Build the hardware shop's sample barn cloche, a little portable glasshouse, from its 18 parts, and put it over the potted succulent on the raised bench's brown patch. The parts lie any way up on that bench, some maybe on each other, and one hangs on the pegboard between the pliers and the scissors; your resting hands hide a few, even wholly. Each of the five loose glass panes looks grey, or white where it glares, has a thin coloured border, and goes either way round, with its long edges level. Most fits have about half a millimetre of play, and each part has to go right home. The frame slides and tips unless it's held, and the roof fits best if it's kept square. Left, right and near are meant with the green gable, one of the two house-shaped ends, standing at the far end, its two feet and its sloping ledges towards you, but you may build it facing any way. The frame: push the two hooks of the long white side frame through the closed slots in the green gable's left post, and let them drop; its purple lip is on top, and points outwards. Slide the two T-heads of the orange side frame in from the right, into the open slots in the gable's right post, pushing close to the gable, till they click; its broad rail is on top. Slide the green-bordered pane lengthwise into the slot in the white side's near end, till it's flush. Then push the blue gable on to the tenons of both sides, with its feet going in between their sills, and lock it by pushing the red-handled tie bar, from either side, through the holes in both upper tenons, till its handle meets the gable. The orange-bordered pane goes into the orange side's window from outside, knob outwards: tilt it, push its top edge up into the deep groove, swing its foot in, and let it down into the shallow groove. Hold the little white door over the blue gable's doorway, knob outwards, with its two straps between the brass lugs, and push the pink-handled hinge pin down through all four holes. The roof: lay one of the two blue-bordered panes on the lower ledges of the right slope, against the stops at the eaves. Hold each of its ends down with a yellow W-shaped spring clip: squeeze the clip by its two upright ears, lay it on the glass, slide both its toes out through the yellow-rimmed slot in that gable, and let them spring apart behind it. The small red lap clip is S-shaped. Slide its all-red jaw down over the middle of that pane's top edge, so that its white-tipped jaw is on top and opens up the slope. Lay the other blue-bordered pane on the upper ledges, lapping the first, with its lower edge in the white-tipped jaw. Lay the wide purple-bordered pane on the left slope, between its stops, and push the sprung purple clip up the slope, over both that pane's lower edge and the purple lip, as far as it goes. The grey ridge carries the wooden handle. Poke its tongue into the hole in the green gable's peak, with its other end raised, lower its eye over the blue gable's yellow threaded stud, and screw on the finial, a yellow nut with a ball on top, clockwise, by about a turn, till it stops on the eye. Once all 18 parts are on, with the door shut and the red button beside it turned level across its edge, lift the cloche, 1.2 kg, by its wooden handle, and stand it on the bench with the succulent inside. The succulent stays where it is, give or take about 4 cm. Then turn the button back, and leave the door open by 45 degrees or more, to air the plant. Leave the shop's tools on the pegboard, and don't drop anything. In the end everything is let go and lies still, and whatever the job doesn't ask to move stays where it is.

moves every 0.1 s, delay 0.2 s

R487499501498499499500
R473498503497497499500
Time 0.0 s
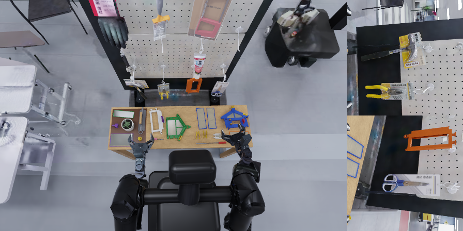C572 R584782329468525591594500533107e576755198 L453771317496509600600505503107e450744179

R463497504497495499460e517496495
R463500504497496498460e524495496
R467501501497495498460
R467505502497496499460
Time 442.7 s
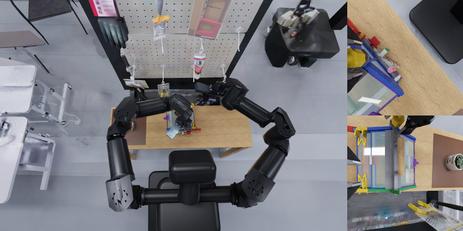C572 R536766358450587497494500600025e614707295 L514784325499600501413499550039e443701306

L501501496499470499500e480522492
L502500495499470498500
L502499496500470499500
L502499496500471499500
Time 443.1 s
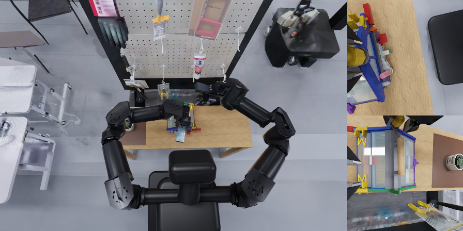C572 R536766358450587497494500600025e614707295 L513785325499600500400499504039e436707303

L502500495499471499500
L501500496499471499500
L501500497500472499500
L501499498500472499500
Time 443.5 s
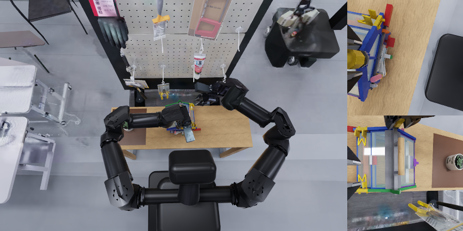C572 R536766358450587497494500600025e614707295 L513785325499600500411499455039e434713301

L502499497500474499500
L503499497500475499500
L503500497500478500500
L503500498500481500500
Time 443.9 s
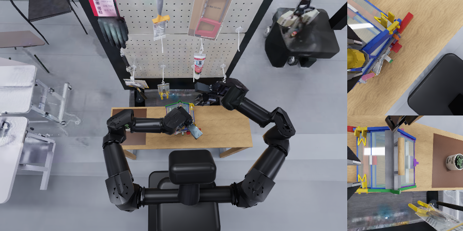C572 R536766358450587497494500600025e614707295 L513784325499600500432499426039e436717300

L502499499500490499500
L502499499
L501499500500500500495
L500500500500500500495
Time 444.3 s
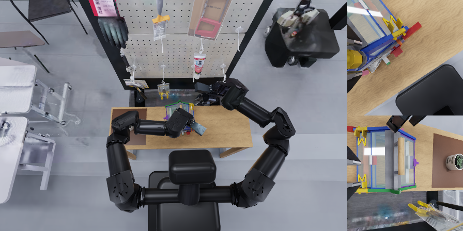C572 R536766358450587497494500600025e614707295 L514784324499600500445499416039e439719300

L500500500500500500492
L500500500500500499492
L500500500500500499492
L500500500500500500492
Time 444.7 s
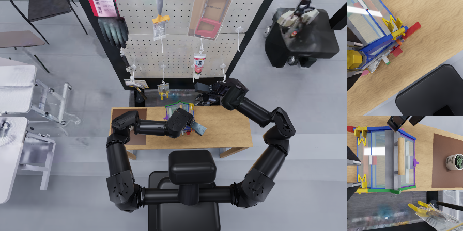C572 R536766358450587497494500600025e614707295 L514784324499600500445499416030e439719300

L501499501501500500492
L501499501501500500492
L501499501501500499495
L501499501501500499495
